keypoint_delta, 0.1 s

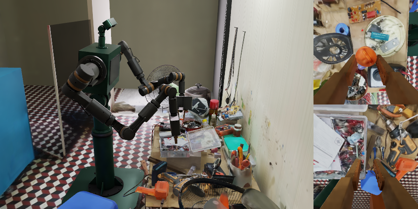R 104 744 1470, 9 100 0, 2 -1 -100, 18. L 165 781 1877, -1 97 -26, -99 3 15, 27. Camera 939, 0 34 94, 100 0 0

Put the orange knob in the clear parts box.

R472491453516498511516497489 L462483459512492476492494486
